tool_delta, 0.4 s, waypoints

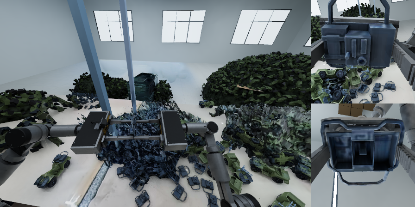R -65 307 297, -99 -4 -9, 8 19 -98, 65. L -91 305 294, 100 3 7, 7 17 -98, 64. Base. Camera 787, 1 53 85, 100 -1 0

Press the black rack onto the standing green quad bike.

R500500500500500500466 L500500500500500500459 B500500500
